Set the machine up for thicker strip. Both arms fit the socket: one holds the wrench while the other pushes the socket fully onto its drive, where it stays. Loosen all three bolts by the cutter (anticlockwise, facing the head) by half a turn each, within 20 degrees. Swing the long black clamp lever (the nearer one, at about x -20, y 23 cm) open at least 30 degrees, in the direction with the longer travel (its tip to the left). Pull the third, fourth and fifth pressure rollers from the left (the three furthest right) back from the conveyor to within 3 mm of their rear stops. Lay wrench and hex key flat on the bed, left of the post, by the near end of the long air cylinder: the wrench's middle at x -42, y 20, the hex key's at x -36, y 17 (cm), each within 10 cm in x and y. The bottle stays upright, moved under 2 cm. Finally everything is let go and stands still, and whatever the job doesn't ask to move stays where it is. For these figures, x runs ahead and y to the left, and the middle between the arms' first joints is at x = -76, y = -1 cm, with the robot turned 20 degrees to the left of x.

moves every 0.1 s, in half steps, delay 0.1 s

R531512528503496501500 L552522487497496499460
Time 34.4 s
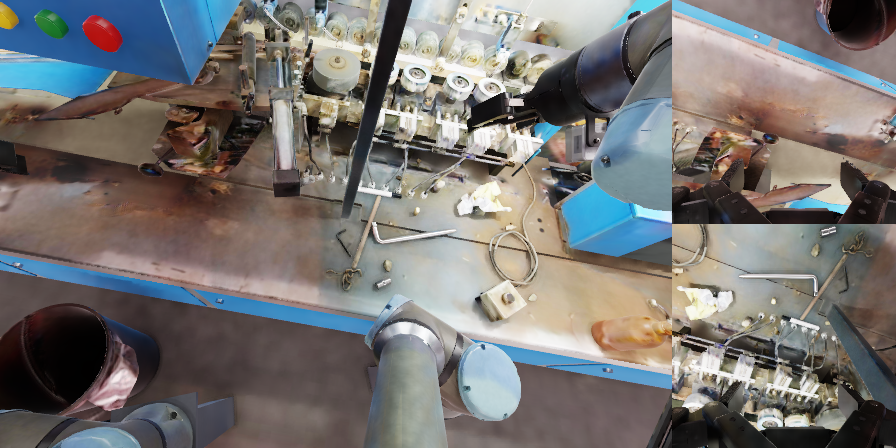C562 R573588342490588546402499480087 L398590307493589544402501481088

R560524556505492502500 L603544476495494498460
R586534578505490502500 L644562467493492499460
R583534578505490502500 L639560467491492500460
R585534577505490502500 L641560466490492499475
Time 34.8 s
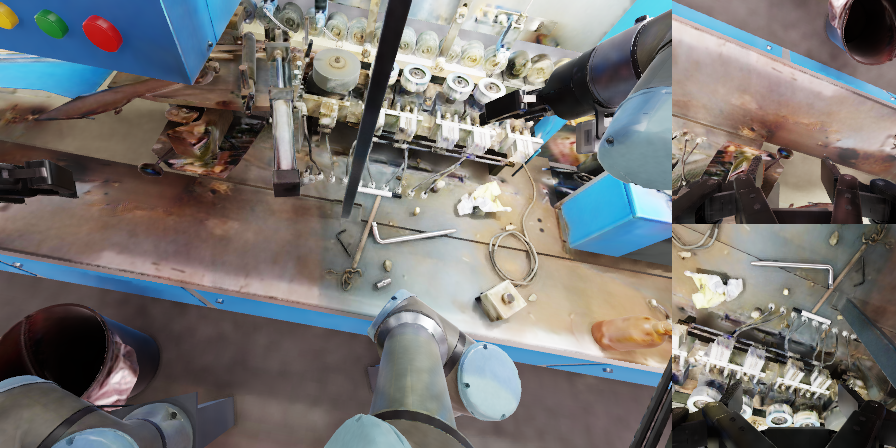C562 R583592352487587548403499476087 L415598303492591541403501478052

R585532577507490501500 L641560466490492499486
R585532577507490501500 L640564474492492498500
R585532577505490502500 L637566480490490499500
R585532577506490503500 L631574497486490496500
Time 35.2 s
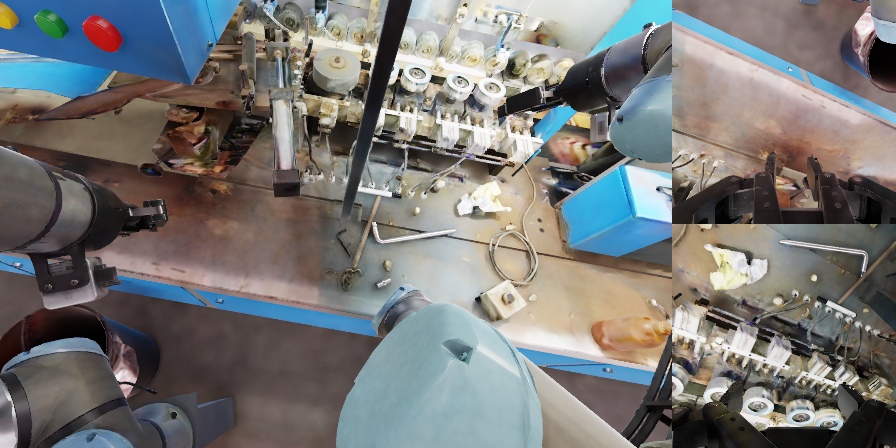C562 R599598366483585550405499470087 L441609298491593535404501473032

R586532578505490502500 L629578507485490494500
R584532579507490501500 L621584525485490492500
R584532579507490501500 L616586533483490493500
R585532577508490502500 L608588544481488494500
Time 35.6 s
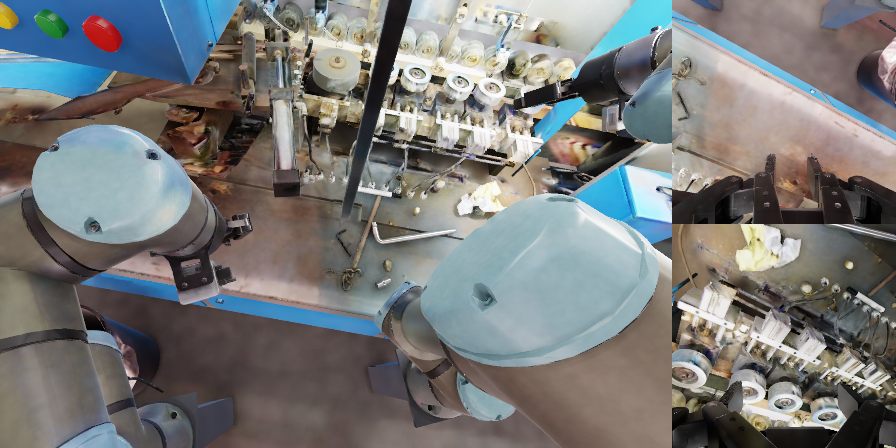C562 R614604380479583552407500463087 L464623300492596526406501467032

R585532577505490502500 L606588545482488492500
R555520550503494501500 L605584547482488492500
R523510522 L605584547482490492500
L606584549482490492500
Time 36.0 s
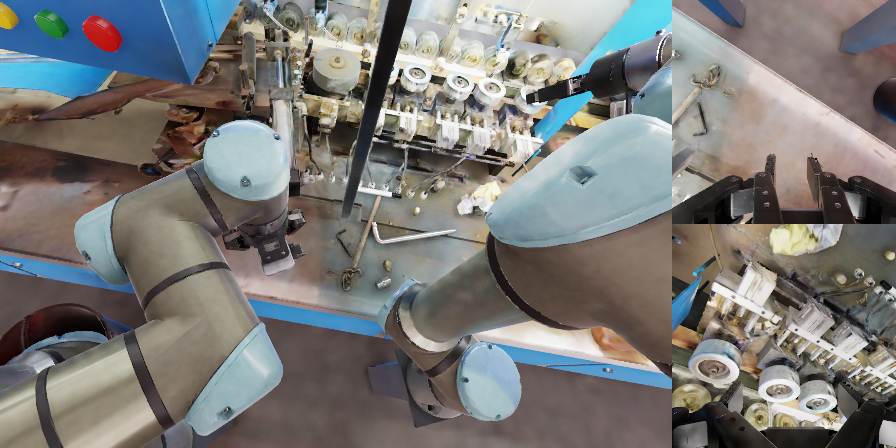C562 R626609391476581553409500459087 L483639308495599513408501460032

L608586548482488492500
L607586546482488492500
L607586546482488492500
L605586547482488492500
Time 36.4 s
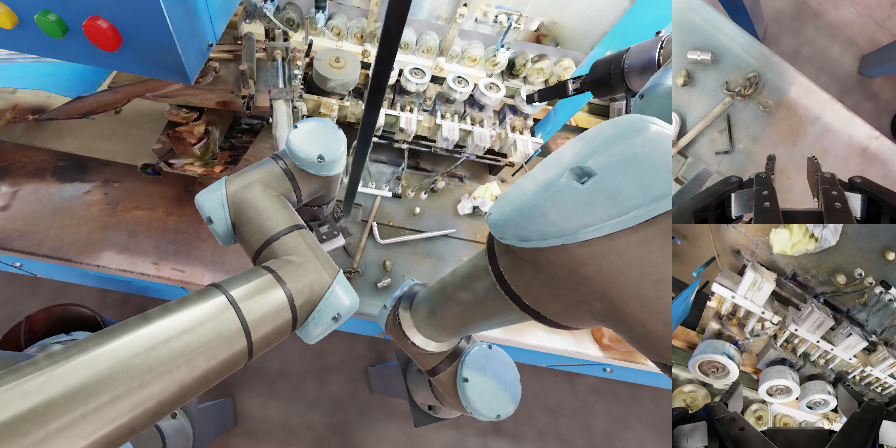C562 R626609391476581553409500459087 L503655316500600502412501453032

L606586549482488492500
L567554532488492495500
L529524516496498497500
hold
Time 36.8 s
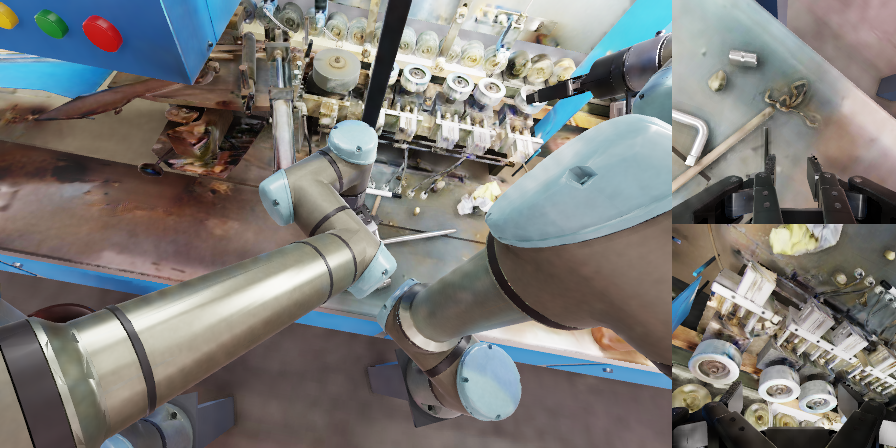C562 R626609391476581553409500459087 L518668323504600492414499448032

hold
hold
hold
L514528508
L528558519
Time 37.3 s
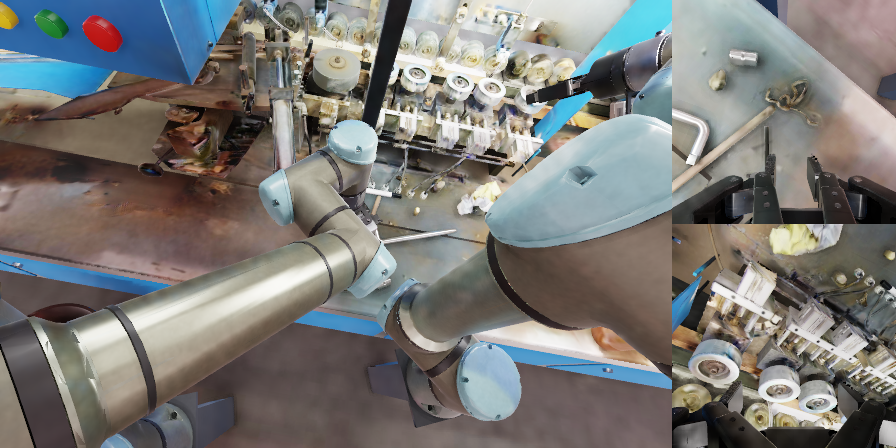C562 R626609391476581553409500459087 L519668323504600493414500448032

L538584525
L539584526
L525554516
L511522508
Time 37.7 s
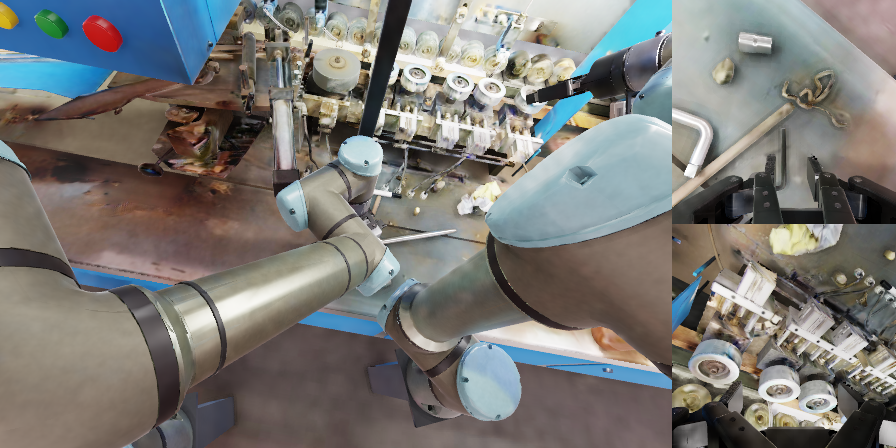C562 R626609391476581553409500459087 L524681327504600493414500449032

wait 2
L501512502
L501526502500502500500
L501540502
L500542500500504500500
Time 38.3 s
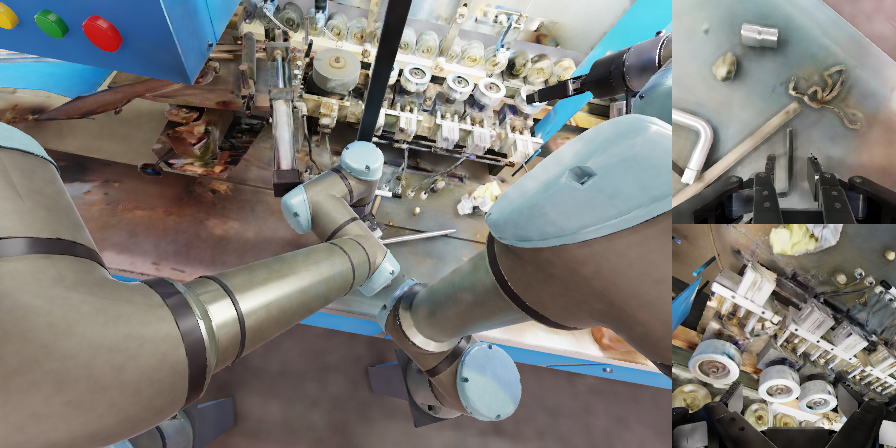C562 R626609391476581553409500459087 L525685328504600493414500449032

L500532500
L499522498
L499514498
L499512498
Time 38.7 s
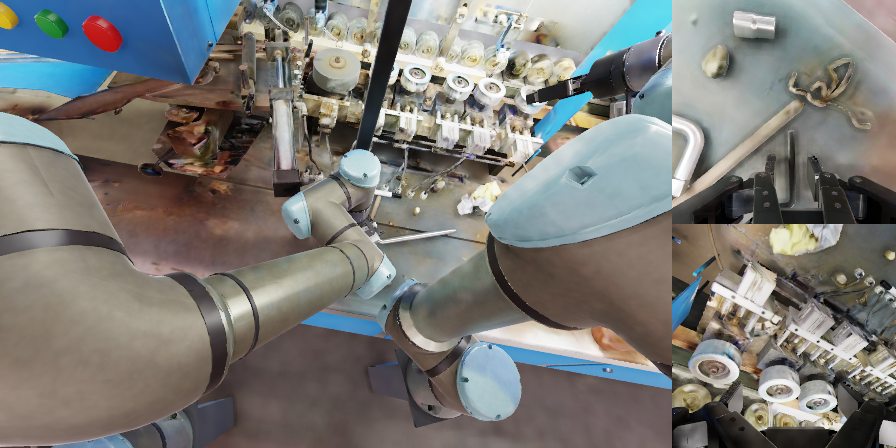C562 R626609391476581553409500459087 L525690328504600493413500450032

L500510500
L499508498
L499508498
L499508498
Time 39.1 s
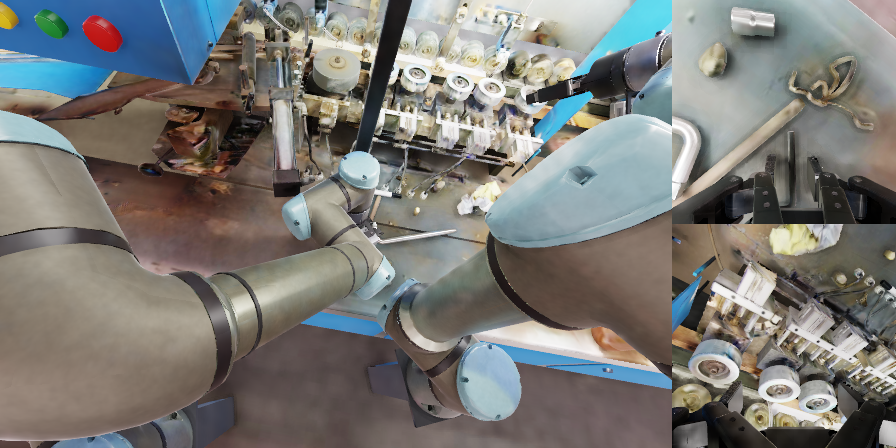C562 R626609391476581553409500459087 L525691328504600493413500450032

L500506500
L500506500
hold
hold
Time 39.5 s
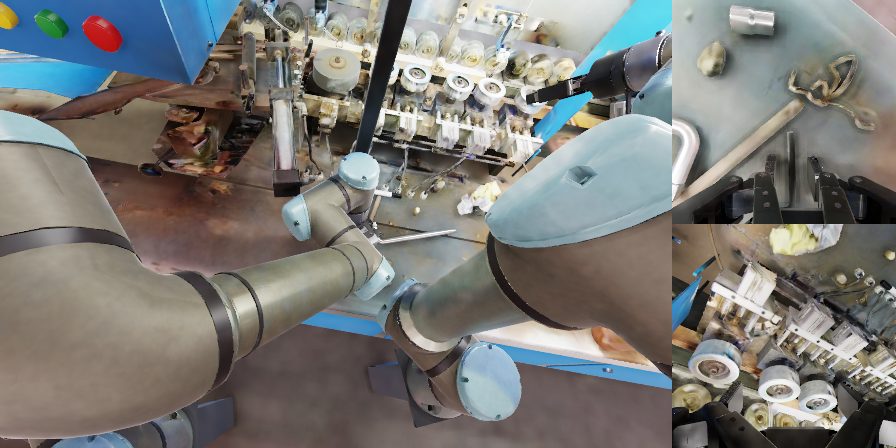C562 R626609391476581553409500459087 L525691328504600493413500450032

hold
hold
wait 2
L500500500500500500468
L500500500500500500468
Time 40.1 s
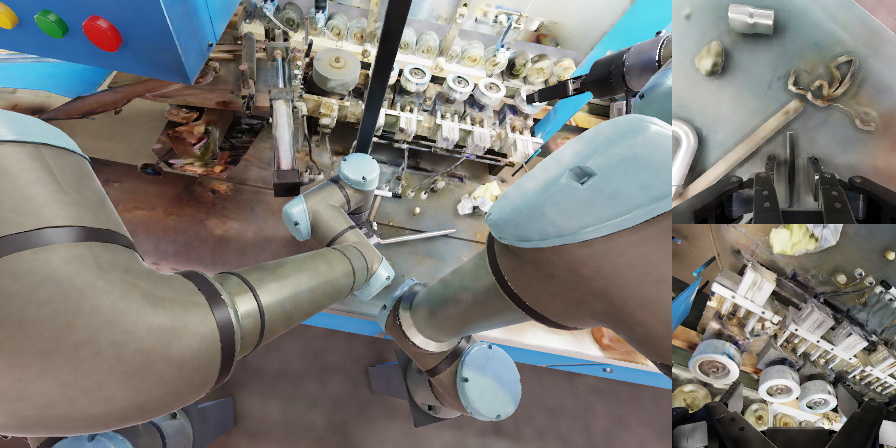C562 R626609391476581553409500459087 L525692328504600493413500450031

L500500500500500500469
L500500500500500500484
L500500500500500500494
L500500500500500500494
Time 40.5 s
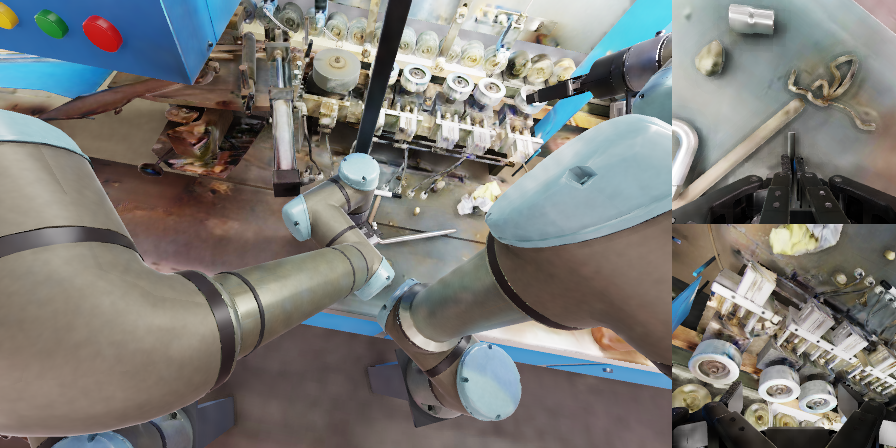C562 R626609391476581553409500459087 L525692328504600493413500450006

L500500500500500500494
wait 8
L499476498
L499450498
L494434485500526500494
L490438473500552500494
L484458458500578500494
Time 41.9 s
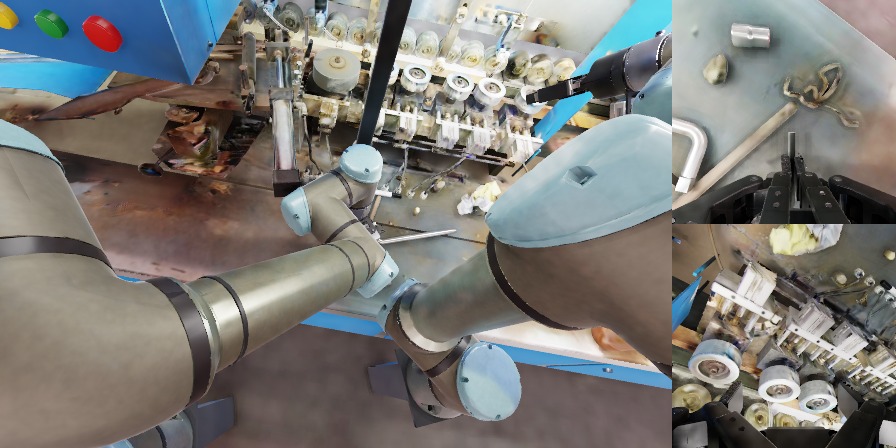C562 R626609391476581553409500459087 L525684326503600492409500458006

L480474454500582500494
L479484452500584500494
L479484452500584500494
L479484452500584500494
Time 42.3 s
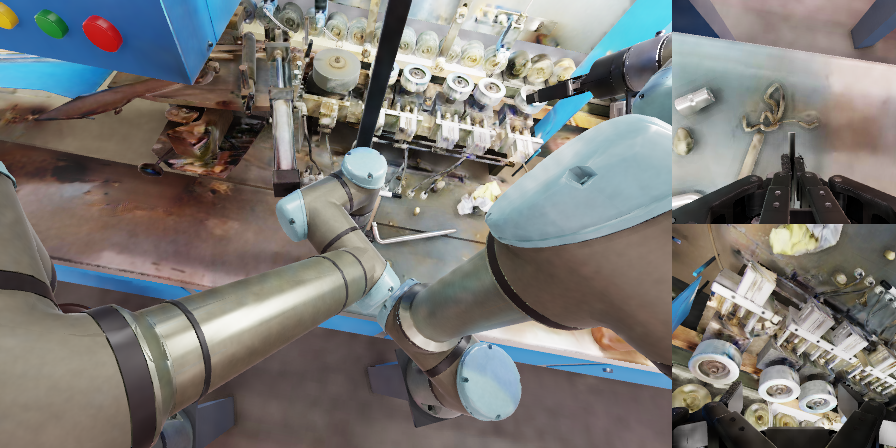C562 R626609391476581553409500459087 L521679319499600492400500508006

L479486452500584500494
L480484454500584500494
L480484454500584500494
L477484453500584500494
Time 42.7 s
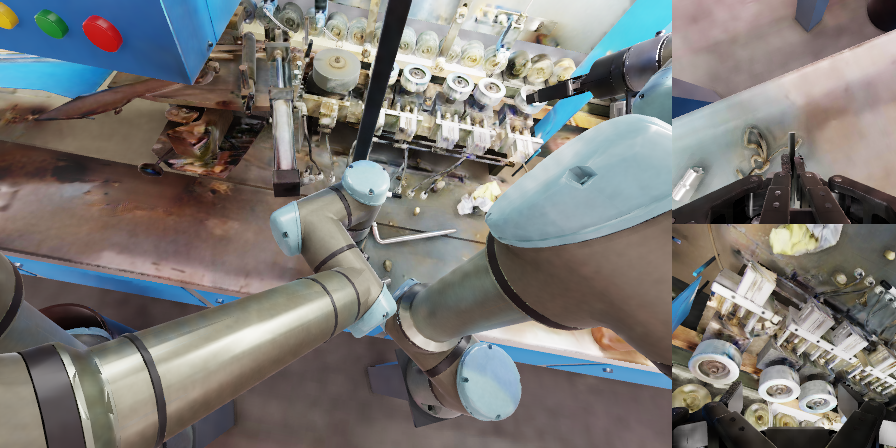C562 R626609391476581553409500459087 L518677310495600493418500557006

L474486453500584500494
L460486456500584500494
L446486459500584500494
L411490478500560500494
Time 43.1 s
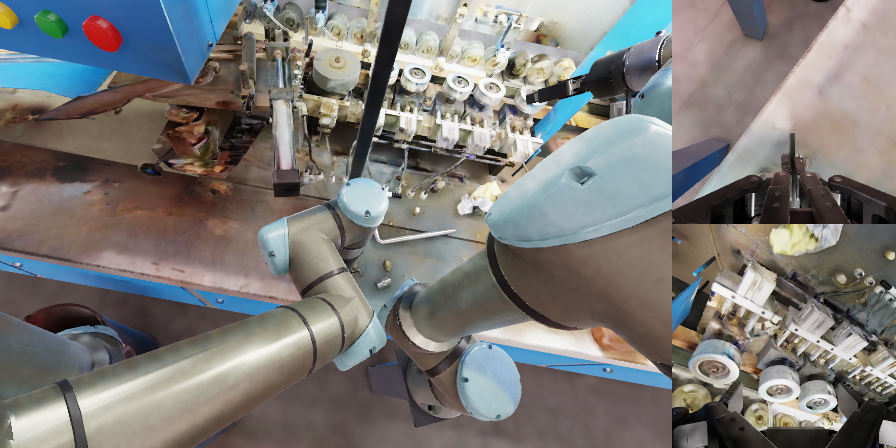C562 R626609391476581553409500459087 L512674302492600496459500591006

L385496494500538500494
L368500513500512500494
L368502517
L370502521
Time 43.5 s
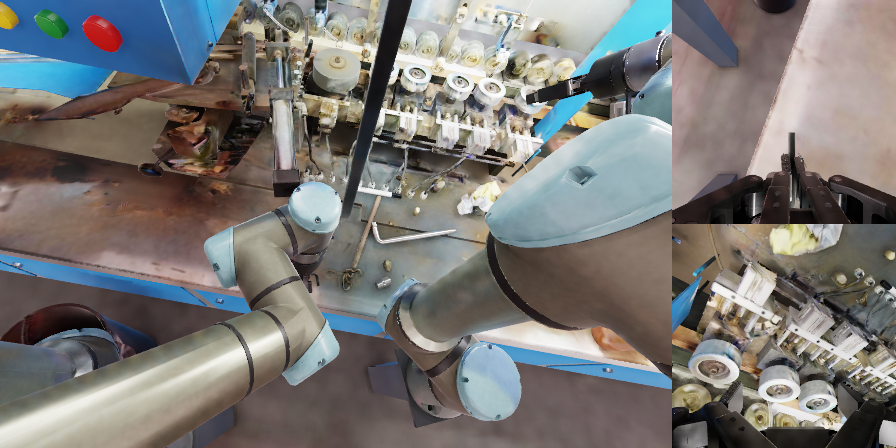C562 R626609391476581553409500459087 L493674301492600498481500598006

L369502519
L371504522
L371506527
L397518549
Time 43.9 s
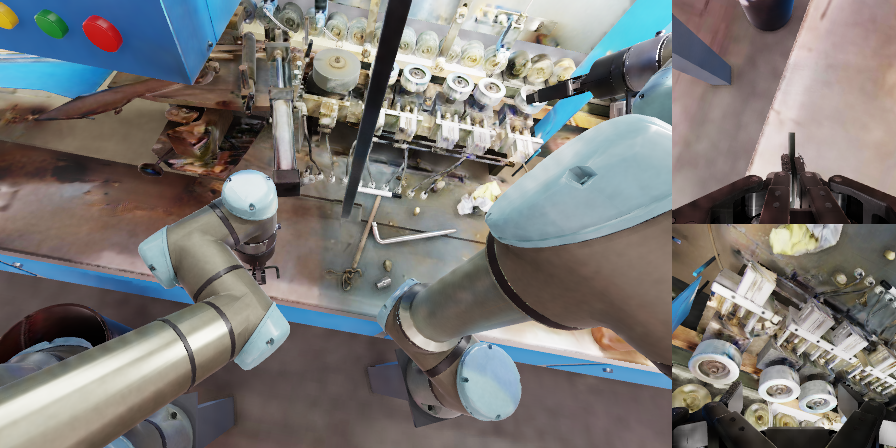C562 R626609391476581553409500459087 L469674305492600498480500598006

L419528569
L454540587
L468542592
L485546586
